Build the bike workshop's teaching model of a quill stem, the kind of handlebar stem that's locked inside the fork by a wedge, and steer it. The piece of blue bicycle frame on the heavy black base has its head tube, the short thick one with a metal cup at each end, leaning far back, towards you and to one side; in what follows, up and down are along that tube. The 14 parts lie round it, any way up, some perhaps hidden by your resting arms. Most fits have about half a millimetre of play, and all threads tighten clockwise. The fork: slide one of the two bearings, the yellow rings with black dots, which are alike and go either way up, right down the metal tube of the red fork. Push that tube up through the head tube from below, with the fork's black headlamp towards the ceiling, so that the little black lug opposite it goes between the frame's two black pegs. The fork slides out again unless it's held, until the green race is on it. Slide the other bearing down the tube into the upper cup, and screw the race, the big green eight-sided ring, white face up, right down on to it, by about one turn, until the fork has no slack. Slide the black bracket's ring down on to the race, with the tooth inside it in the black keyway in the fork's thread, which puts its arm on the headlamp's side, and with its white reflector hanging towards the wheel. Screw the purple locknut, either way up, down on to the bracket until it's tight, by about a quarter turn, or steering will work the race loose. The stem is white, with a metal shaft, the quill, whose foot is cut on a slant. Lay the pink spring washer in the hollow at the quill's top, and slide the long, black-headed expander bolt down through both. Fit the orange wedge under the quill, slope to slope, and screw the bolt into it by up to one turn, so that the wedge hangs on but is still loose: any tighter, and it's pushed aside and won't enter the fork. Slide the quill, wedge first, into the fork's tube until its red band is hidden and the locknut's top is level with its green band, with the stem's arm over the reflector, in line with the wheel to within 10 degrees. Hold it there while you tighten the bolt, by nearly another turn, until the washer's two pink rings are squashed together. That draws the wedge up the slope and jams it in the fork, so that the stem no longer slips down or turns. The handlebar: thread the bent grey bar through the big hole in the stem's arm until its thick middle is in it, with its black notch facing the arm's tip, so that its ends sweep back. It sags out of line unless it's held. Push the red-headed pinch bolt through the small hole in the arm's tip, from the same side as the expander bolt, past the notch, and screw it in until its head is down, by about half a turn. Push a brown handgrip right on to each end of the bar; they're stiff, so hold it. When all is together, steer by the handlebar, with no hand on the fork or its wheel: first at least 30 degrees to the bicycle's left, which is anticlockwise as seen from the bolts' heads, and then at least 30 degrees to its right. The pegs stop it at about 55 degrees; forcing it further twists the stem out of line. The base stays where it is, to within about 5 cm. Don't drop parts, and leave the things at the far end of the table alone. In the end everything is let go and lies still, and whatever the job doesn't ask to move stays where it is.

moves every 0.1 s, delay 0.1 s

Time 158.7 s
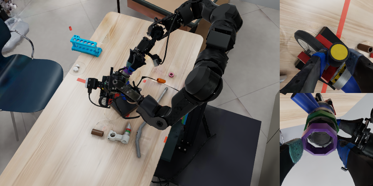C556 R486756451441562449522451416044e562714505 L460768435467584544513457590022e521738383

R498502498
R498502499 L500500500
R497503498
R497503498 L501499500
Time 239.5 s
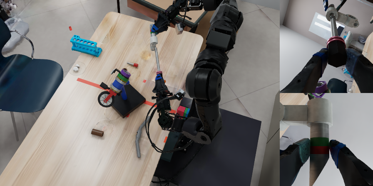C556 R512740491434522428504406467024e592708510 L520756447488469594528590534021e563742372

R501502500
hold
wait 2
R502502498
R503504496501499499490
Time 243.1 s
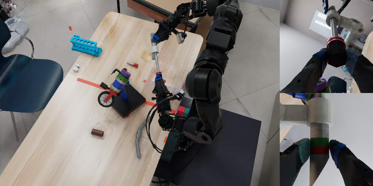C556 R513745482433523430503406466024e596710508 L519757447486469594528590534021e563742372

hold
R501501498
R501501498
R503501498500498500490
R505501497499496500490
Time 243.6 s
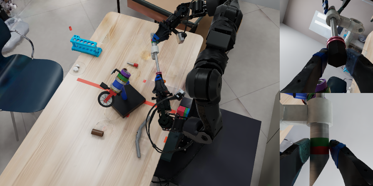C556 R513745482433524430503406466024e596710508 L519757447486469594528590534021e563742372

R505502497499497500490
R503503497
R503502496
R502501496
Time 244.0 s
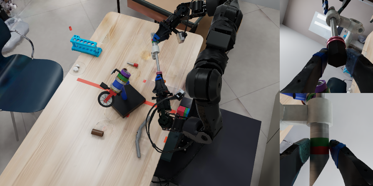C556 R514745482434523428504406466024e596711507 L520757447487469594528590533021e563742372

R503500495e503506496
R504500494e504505496
R503500492
R501500492
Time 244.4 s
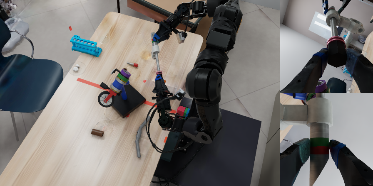C556 R514744482433523429504406466024e597712507 L520757447487469594528590534021e563742372

R501501492
R501503491500497500490
R503504491499497500490
R505505492499497500490
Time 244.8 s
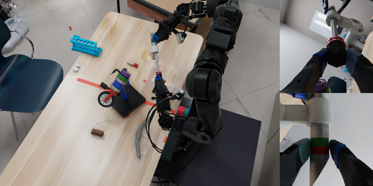C556 R513744482433523429504406466024e597712506 L519757447486469594528590534021e563742372

R507505491499497499490 L502500500
R508504491499497499490e504505496 L502500500
R507504490500497499490e504507495 L502500500
R505503489500496499490
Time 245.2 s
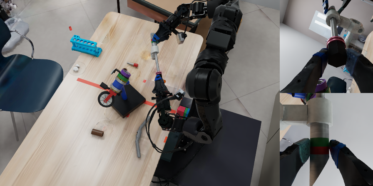C556 R513745482432522430505406466024e597713506 L519757447486469594528590534021e563742372

R505504486499496498490
R506506483499496498490 L502500501
R500500500500500500490 L502499501
R500500500 L503499501
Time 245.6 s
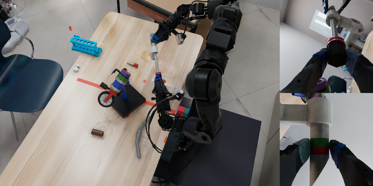C556 R512745482431523431504406466024e598714505 L519757447486469594528590534021e563742372

R501501498 L503499501
R501501497 L502499501
R501501497 L503500501
R501502497 L503500500
R504501499500497499490 L502500500
R506500501499495499490 L502500501
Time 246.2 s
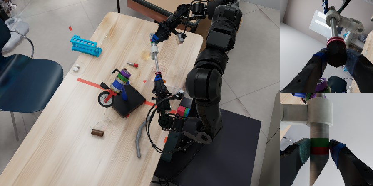C556 R512745482432523430504406466024e597714505 L519757447486469594528590534021e563742372

R506500501499495499490 L502500500
R504501500
R503502499 L498500499
R503503497 L498500499
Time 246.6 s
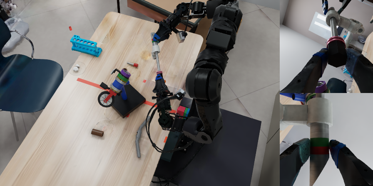C556 R514744482435523427505406467024e597714505 L520757447488469594528590534021e563742372

R503504495 L499500499
R504504496 L499501499
R505504496e504504496
R504503496e504506495
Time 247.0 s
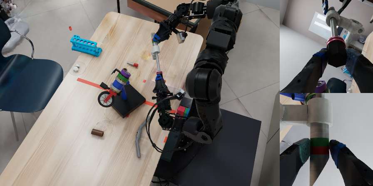C556 R514745482435522428505406467024e597715505 L520757447488469594528590533021e563742372

R502502495
R502501494
R503500493
R501500493
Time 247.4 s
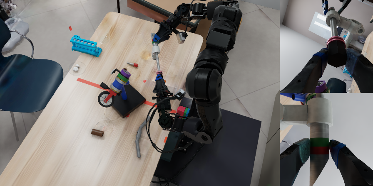C556 R514745481435522428505406467024e598716504 L520757447488469594528590534021e563742372

R500501495
R500503495
R500505495
R503505496
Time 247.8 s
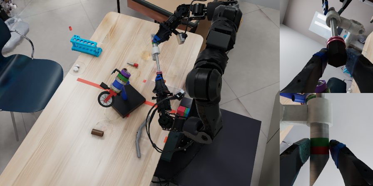C556 R514745481435522428505406467024e598716504 L520757447487469594528590534021e563742372

R505505496
R505502496
R505500496e506501497
R503500495e504504496
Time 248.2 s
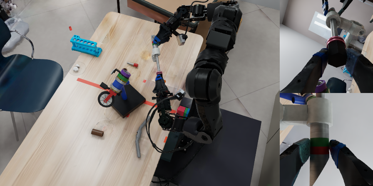C556 R514746480435522428505406467024e598717503 L520757447488469594528590533021e563742372

R501501495
R501502493
R502503491
R503503490
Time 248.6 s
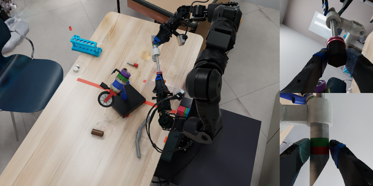C556 R514745479434522428505406466024e598718503 L519757447487469594528590534021e563742372

R504505488
R505505486
R506505486500497498490 L501499501
R500500500500500500490 L502499502
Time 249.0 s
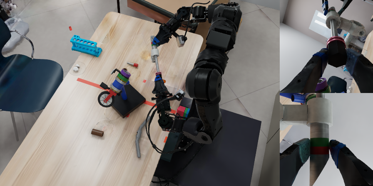C556 R513746478432522430504406466024e599718502 L519757446486469594528590534021e563742372

R500500500 L503499503
L503499503
R501501498 L502498503
R501501498 L502498502
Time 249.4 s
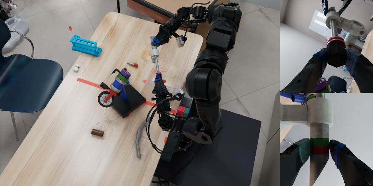C556 R513746479432522430504406466024e599718502 L519757446486469594528590533021e563742372

R504502498500498499490 L502499502
R508503498500497498490 L502499502
R510503498500496498490 L502499502
R508503498500497498490
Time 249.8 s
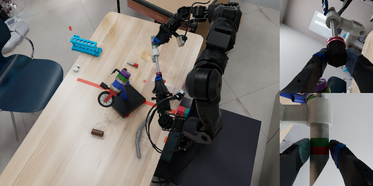C556 R514746479433522429505406466024e599718502 L520757447487469594528590533021e563742372

R506504497
R506505497
R506504496
R504503496
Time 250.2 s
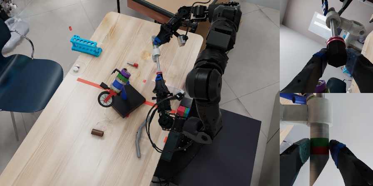C556 R515746479433522429504406466024e599718502 L520757447488469594528590533021e563742372

R504502494e501504497
R504501493e502503497
R503501492
R502502491500497499490
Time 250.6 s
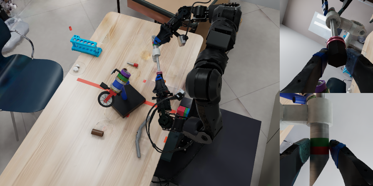C556 R515746479433523429504406466024e599718502 L520757447487469594528590533021e563742372

R501503492
R502505492
R505507492
R507507492499497499490
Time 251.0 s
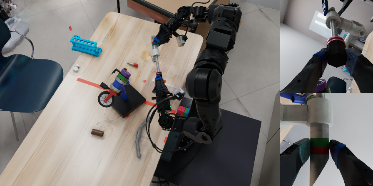C556 R514746478433522429505406466024e599719502 L519757447486469594528590534021e563742372

R508506492499497498490
R508505491500498498490
R506504491500497498490
R504503493500497498490
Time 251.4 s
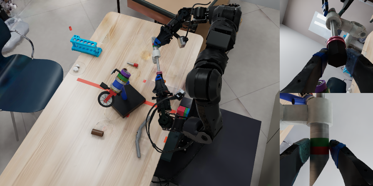C556 R515746477433522429505406466024e600719501 L520757447487469594528590533021e563742372

R503504491
R504505488
R505505487
R507507485499497498490
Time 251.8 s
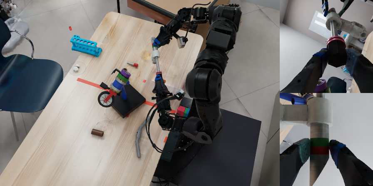C556 R514746477433522430505406466024e600719501 L519757447486469594528590534021e563742372

R508508483499496498490e503506494
R500500500500500500490 L502500500
R500500500 L503499501
R501501498 L503500501
